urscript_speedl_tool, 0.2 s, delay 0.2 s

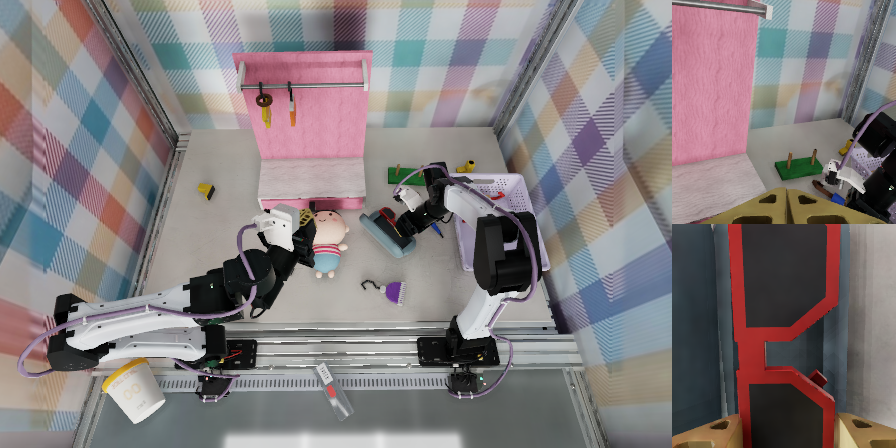R 193 890 495, -40 91 9, 73 26 64, 33. L -58 581 353, 43 3 90, 90 -16 -42, 0. Camera 954, 0 87 50, 100 1 0

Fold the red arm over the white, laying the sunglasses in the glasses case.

speedl(in_tool([-0.007, -0.003, 0.022, 0.03, -0.05, 0.02]), a=5) # right
rq_move(255) # right
speedl(in_tool([0.000, 0.000, 0.000, 0.00, 0.00, 0.00]), a=5) # left
rq_move(255) # left
